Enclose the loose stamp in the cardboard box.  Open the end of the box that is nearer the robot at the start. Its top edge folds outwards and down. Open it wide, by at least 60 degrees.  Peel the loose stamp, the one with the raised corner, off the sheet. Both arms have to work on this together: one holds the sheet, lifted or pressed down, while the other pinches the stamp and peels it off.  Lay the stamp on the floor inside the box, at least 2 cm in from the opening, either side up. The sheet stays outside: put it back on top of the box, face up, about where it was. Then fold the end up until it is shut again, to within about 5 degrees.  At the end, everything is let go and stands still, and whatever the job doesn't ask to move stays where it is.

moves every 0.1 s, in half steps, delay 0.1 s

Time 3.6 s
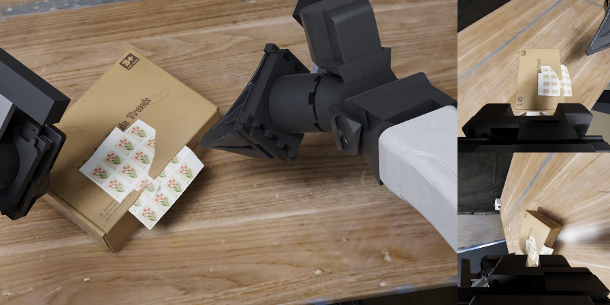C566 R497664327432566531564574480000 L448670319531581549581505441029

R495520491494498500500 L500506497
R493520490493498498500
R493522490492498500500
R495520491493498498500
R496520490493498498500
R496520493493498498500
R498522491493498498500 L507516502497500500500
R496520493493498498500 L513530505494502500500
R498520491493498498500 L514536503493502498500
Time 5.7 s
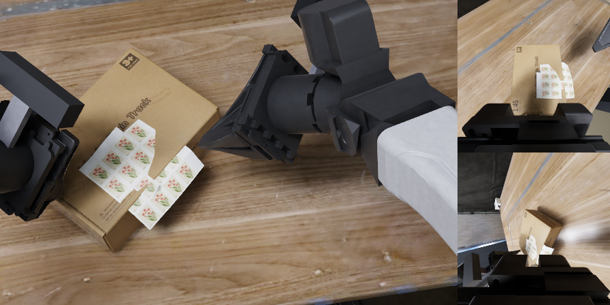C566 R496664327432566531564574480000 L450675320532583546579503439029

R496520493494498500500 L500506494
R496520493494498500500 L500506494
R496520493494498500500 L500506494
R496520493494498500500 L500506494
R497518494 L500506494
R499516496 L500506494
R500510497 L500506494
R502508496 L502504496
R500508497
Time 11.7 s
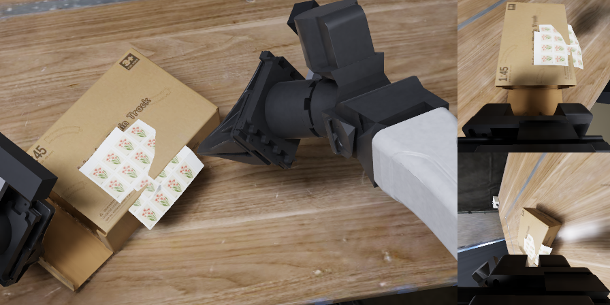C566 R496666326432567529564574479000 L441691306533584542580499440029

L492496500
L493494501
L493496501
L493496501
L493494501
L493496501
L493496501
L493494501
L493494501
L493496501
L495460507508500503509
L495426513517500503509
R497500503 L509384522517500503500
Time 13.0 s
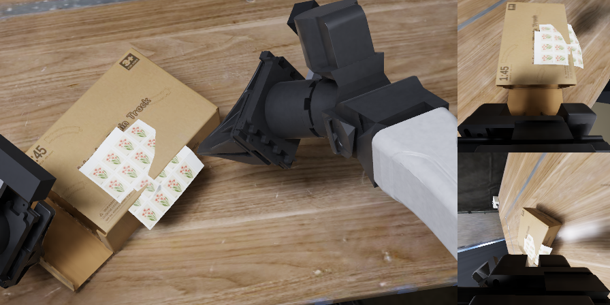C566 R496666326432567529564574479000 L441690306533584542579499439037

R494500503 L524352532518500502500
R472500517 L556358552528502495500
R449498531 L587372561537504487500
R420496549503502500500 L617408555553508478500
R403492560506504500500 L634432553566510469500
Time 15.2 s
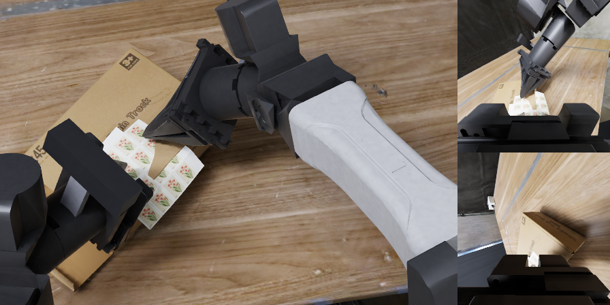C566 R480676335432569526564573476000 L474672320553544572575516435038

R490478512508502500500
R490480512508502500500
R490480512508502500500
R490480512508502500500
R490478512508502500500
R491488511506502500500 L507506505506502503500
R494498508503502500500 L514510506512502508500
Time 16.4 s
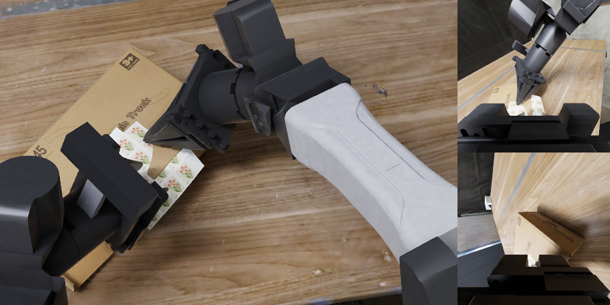C566 R480678335433570525565572475000 L478673320556542572573517434038

R500510503 L487514498501496507500
R500510503 L487514498501496507500
R500510503 L487514498501496507500
R500510503 L487514498501496507500
R499510501 L487514498501496507500
R500510503 L487514498501496507500
R501508501 L490512498500498506500
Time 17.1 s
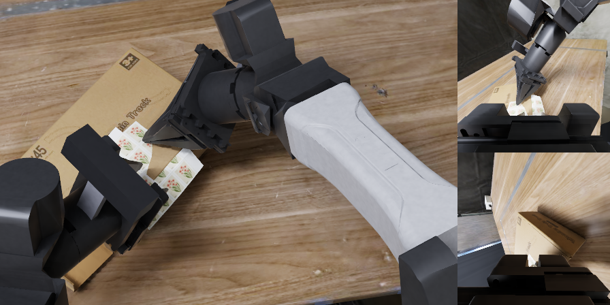C566 R479678335433570525565572475000 L478674320555542572573518434038

R501508501 L493506498
R501510501 L496502498
R501508501 L496502498
R501508501
R501508501
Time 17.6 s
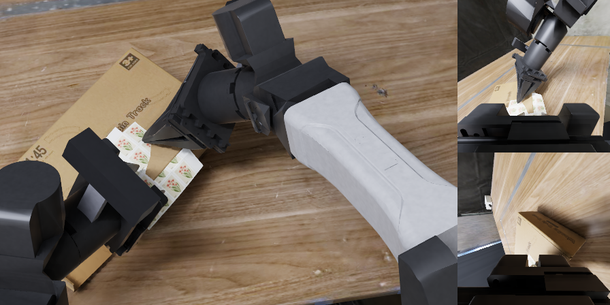C566 R479678335433569525565572475000 L477675320554543573573520434038

R501508501
R501508501
R501510501 L496504498
R501514501 L494508500499496501500
R501514501 L493508498
R501516501 L492508500
R503516500 L496506501
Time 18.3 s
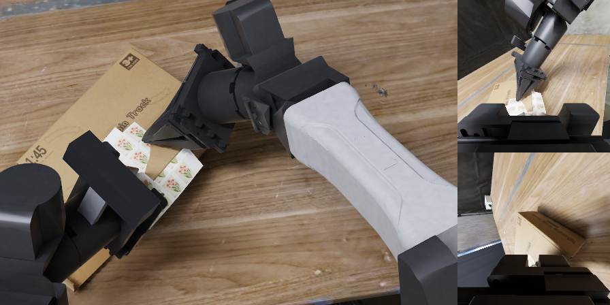C566 R479678335433570525565572475000 L477676319553544573573520435038

R503516500 L497502503
R503516500
R503516500
R503516500
R503516500
R503516500
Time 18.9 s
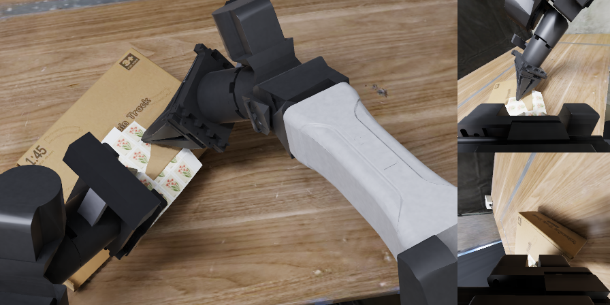C566 R479678335432569525564572475000 L477677320552544573573520435038

R504516499
R504514499
R504514499
R504514499
R504514499
R504514499
R504514499 L499500501499498501495
R503514497 L497502503499498501495
R503514497 L496500501499498501493
R503512497 L499500501500498500493
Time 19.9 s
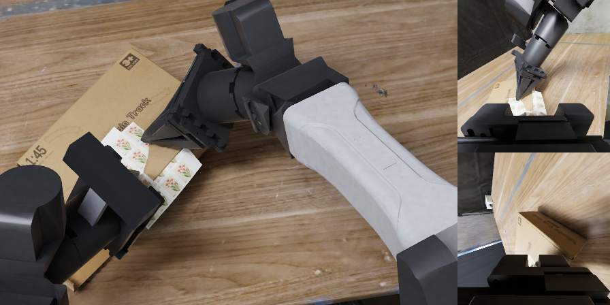C566 R479679335432569525564572475000 L476677320552544573574520435031

R504512499 L500498500500500500495
R503512497 L500500500499500501493
R503512497 L500500500500500500495
R503512497 L499500499500500500493
R504512499 L499502499497500500495
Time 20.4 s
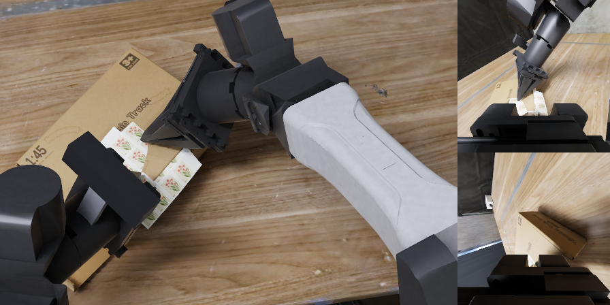C566 R479679335432569525564573475000 L476677320551544574574521436020

R504512499 L500502497497500500495
R503512497 L501502499497500500495
R503512497 L501502499497500500507
R504512499
R504512499
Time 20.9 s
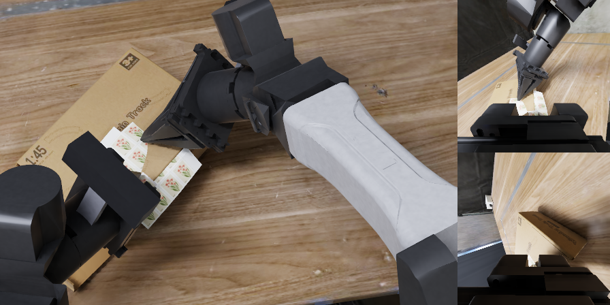C566 R479679335432569525564573475000 L476677320551544574574521436020

R503512497
R503512497
R504512499
R504512499
R504512499
R504512499
R503512497
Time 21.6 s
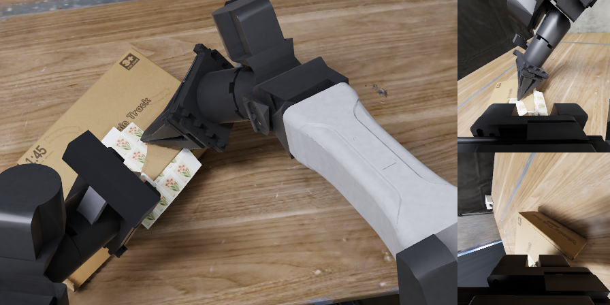C566 R479679335432569525564573475000 L476677320551544574574521436020

R503512497 L500486500503500500500
R504512499 L500474500506500497500
R504512499 L500470500506498497500
R503512497 L503466500507498496500
R503512497 L501464499505496493500
R504512499 L500462500503492489500
R504512499 L500460500501488486500
R504512499 L500458500501486483500
R504512499 L500450500502488485500
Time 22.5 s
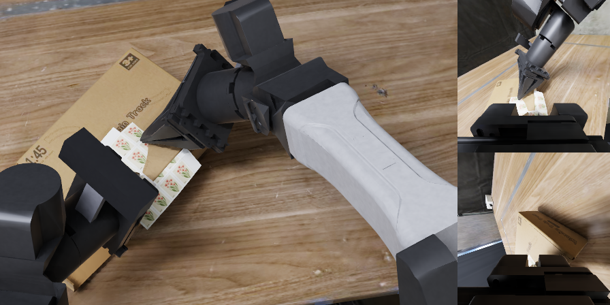C566 R479679335431569524564573475000 L476676320550545574577517438020

R504512499 L501444501506490486500
R506512500 L501438501512494489500
R506512500 L501434504514496492500
R506512500 L501440504514498495500
R506512500 L503446503514498495500
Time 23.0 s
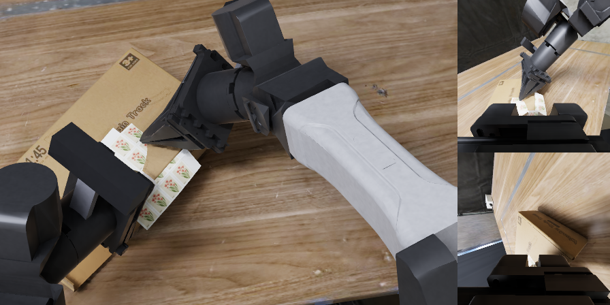C566 R478679335431569524564573475000 L476674320549543576580512441020

R506512500 L501452504512500495500
R506512500 L501454504512500495500
R506512500 L501454504513500496500
R506512500 L503452506513500496500
R506510500 L503452506513500496500
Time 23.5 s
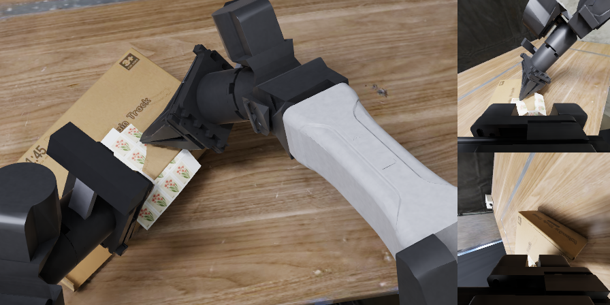C566 R478679335431569524564573475000 L476673319549544576580511442020

R506510500 L503452506513500496500
R506510500 L503450506516500496500
R506510500 L503450506516500496500
R506510500 L503458506513500496500
R506510500 L503470503509500498500
R506510500 L501474501509500498500
R506510500 L500474503509500498500
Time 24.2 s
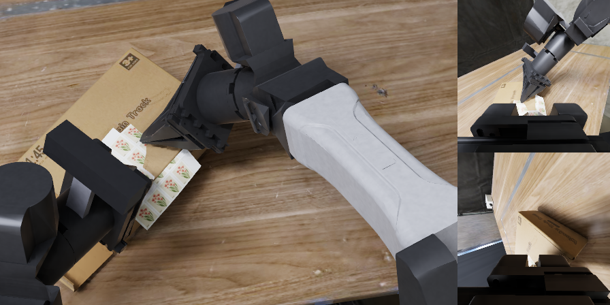C566 R478679335431568524564573475000 L476671320549541577580512442020

R506510500 L500474503509498498500
R506510500 L503474503509500498500
R506510500 L503474503509500498500
R506510500 L500474503509500498500
R506510500 L500474503509500498500
R506510500 L501474501509500498500
R506510500 L503474503509500498500
R506510500 L503474503509500498500
R506472500507502499500 L465472489500502494500
R506432500514502503500 L427470475493506490500
R504362496526500511500 L387472463492506486500
R505294493539500518500 L371470461499508484500
R500280497542498521500 L395500466505512487500
R494274497542496524500 L419530471507516490500
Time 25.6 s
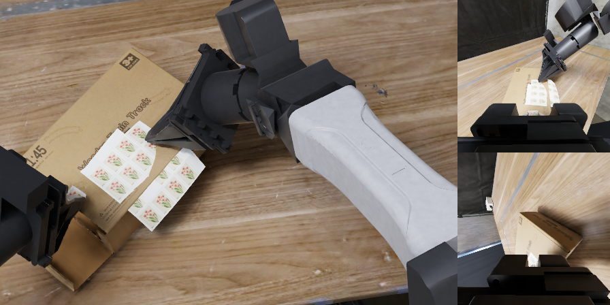C566 R480675335433569528564573476000 L454671314547547574584500446020

R493332495529496520500 L465562483507518493500
R493394498518496513500 L496590493504518496500
R492410500515496513500 L512584495502514496500
R490406498515494513500 L516562494500510497500
R489406497515494513500 L513528496504508499500
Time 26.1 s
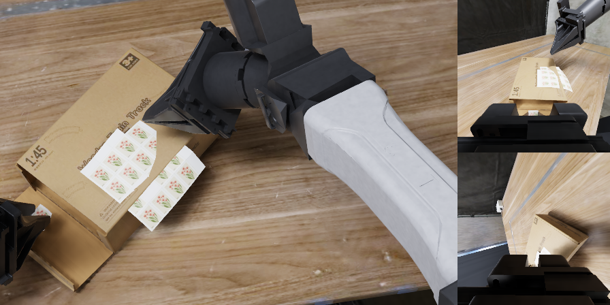C566 R481665335433566533563575480000 L445683313552544573582498443020

R489404500516494515500 L509510498504508499500
R487402501518494516500 L507506496503506500500
R486402499518494516500 L507506496503506500500
R487402501518494516500 L507508496503506500500
R487402498518494516500 L507508496503506500500
R487402498518494516500 L507508496503506500500
R487402498518494516500 L507508496503506500500
R487404498516494515500 L507508496503506500500
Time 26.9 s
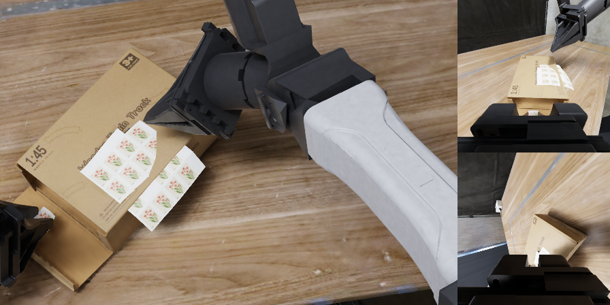C566 R481666335433566533564574479000 L446685313552543574582498443020

R487404498516494515500 L506508495
R487406498516494515500 L504504496
R487404498516494515500
R487406498516494515500
R487406498516494515500
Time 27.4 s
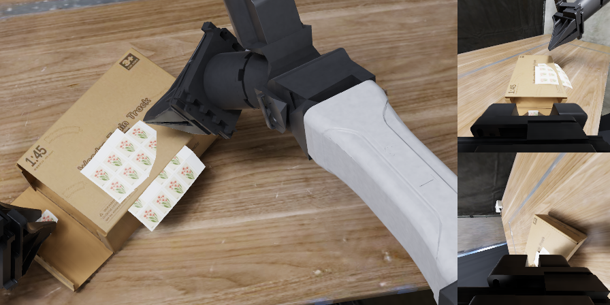C566 R481666335433566533563575480000 L446686313554543573581499441020

R487406498516494515500
R487406498516494515500
R487406498516494515500
R489408497515494516500
R490420495512494513500
R493446495508496509500
R496476496
R499492496
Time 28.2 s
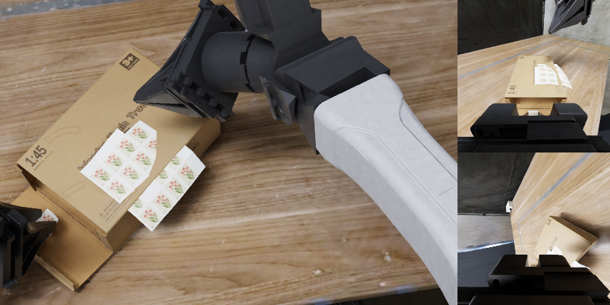C566 R480655336429560537559579486000 L446686313554542573581499441020

R499494496
R497494494
R499494496
R499494496
R499494496
R497494494
R499494496
R499494496
R499494496
R499494496
R499494496 L511508509504500496500
R499494496 L521516516507500493500
R500494497 L533530518506500489500
R500496497 L545536516503500483500
R499496499 L543530514502500482500
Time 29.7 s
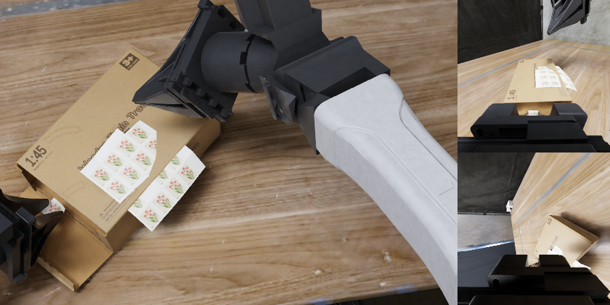C566 R479655336428559536559580486000 L449688317555535576580505440020

R499496499 L539526513498498480500
R499496499 L538518514499498482500
R500496500 L536514516501498483500
R500496500 L531512513499498484500
R499496499 L524512511498496486500
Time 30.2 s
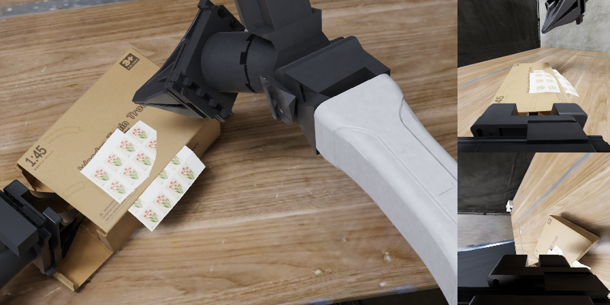C566 R479655336428559536559580486000 L456692321559524577579503439020

R499496499 L512506508496496490500
R499496499 L505502506496494493500
R500496500 L501500507496494496500
R501496499 L501500507496494496500
R500496500 L501502507496496496500
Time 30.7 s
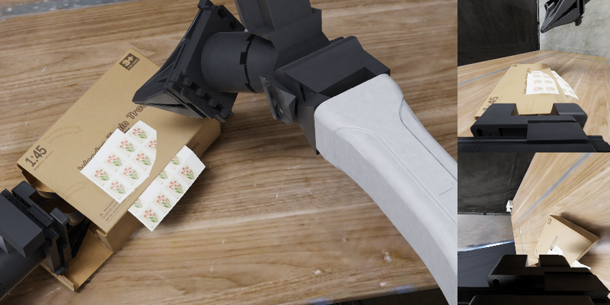C566 R479655336428559536559580486000 L458693321560521577579500439020

R500496500 L501500507497496497500
R499496499 L500500506497496497500
R499496499 L500500508497496497500
R500496500 L500500508497496497500
R500496500 L501500507497496497500
R500496500 L500500508497496497500
R499496499 L500500508497496497500
R499496499 L500500508497496497500
R500496500 L502498509
R500496500 L508498509
R500496500 L507498510
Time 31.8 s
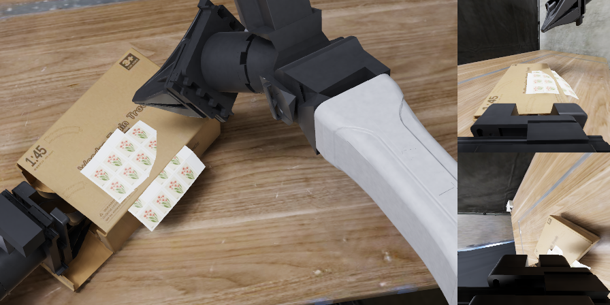C566 R479655336428559536559580487000 L458693321560521577579499439020

R500496500 L505500509
R500496500 L504498507
R500496500 L504498507
R499496499 L504500507
L504498507
L504500507
L504498507
L504498507
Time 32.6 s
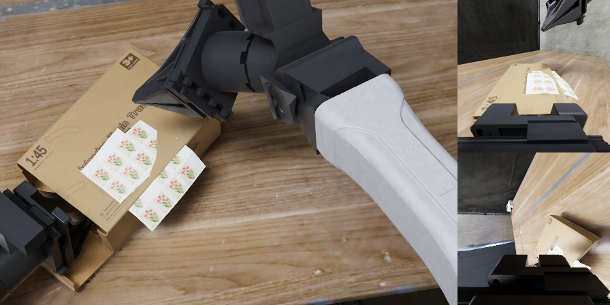C566 R479654336428559536559580487000 L459693321560521577579499439020

L504500507
L504498507
L504498507
L504498507
L505498509499496499514
L504500507499496499513
L504498507500498500507
L501496507
L498496507
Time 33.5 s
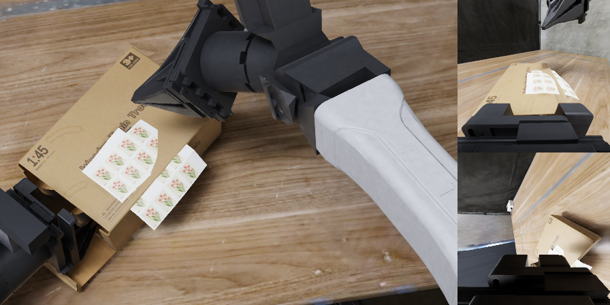C566 R479654336428559536559580487000 L459693321559522578580498440030

L498496507
L498496507
L498496507
L498496507
L498496507
L500496506
L500496506
L500496506
L500496506
L500496506
L500496506
L500496506
L500496506
L500496503
L500496503
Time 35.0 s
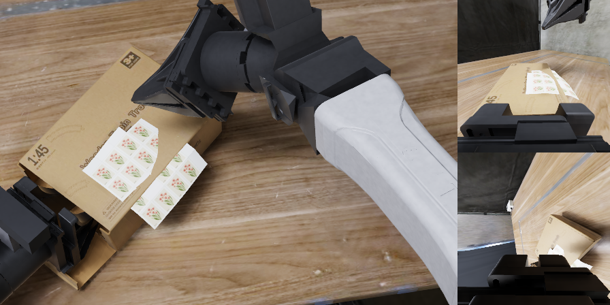C566 R479654336428559536559580487000 L460693322559522578580498440031

L500496503
L500496503
L500496503
L499496501
L499496501
L499496501
L499496501
L499496501
L497486500503500500500
L494474500506502500500
L493470498507504502500
L492464497508504500500
L490460493507504502500
L488456490508504503500
L478452479505502506500
L472454466502502509500
L465446451494500505500
